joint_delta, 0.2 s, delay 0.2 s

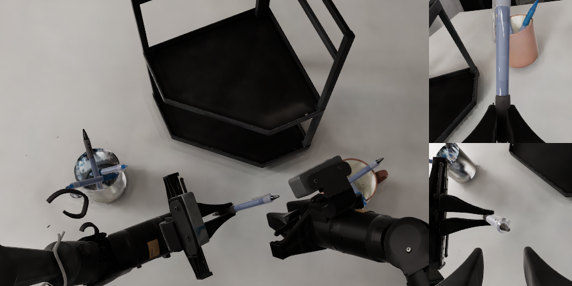R joints 19 65 -42 45 48 -41, 222 -108 200, 29 62 -73, 61 -71 -36, 35. L joints -52 96 -25 8 -47 15, 236 -21 125, 52 -77 -37, -85 -43 -30, 11. Camera 3 -32 980, 38 5 -92, 12 -99 0

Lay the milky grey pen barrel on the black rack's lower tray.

R443626473522593319501 L559546452644544617489
